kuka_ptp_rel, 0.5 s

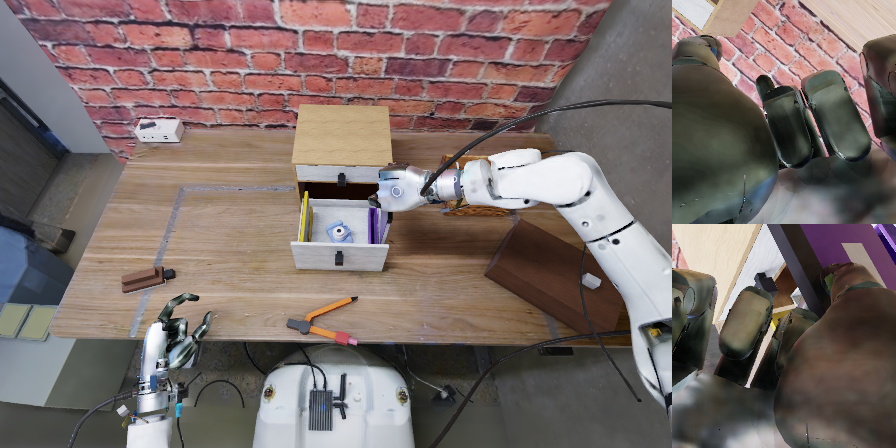R joints -9 -53 -40 -100 -86 56 -11, 599 -116 228, 41 5 -91, -8 -99 -8, 9, tips 44 -150 235, 44 -168 235, 32 -140 150, 53 -143 143, 67 -149 120. L joints 100 20 -5 -95 13 -39 31, 363 297 124, 74 -67 -5, 67 73 9, 37, tips -8 142 239, -8 190 237, 4 149 142, 22 154 133, 41 162 118. Camera 148 3 833, 52 0 -85, 1 -100 0

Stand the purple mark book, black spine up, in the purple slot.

R: PTP_REL {A1 -2.86, A2 1.29, A3 -3.87, A4 -0.77, A5 -9.18, A6 -5.99, A7 -5.33}
R: GRIP(0.0)
L: GRIP(40.4)
